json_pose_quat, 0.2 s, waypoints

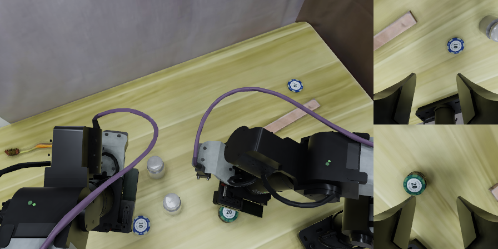R 158 -75 81, 31 39 -87, 82 -58 3, 60. L 206 169 122, 28 -15 -95, -50 -86 -2, 60. Camera 56 80 702, 40 -18 -90, -41 -91 0
{"right": {"position": [0.158, -0.075, 0.081], "rotation": [0.105, -0.857, -0.448, -0.233], "gripper": 0.060}, "left": {"position": [0.206, 0.169, 0.122], "rotation": [0.034, 0.952, -0.259, 0.158], "gripper": 0.060}}

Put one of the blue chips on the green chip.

{"right": {"position": [0.174, -0.108, 0.102], "rotation": [0.118, -0.850, -0.464, -0.221]}, "left": {"position": [0.199, 0.152, 0.105], "rotation": [0.054, 0.926, -0.341, 0.155]}}
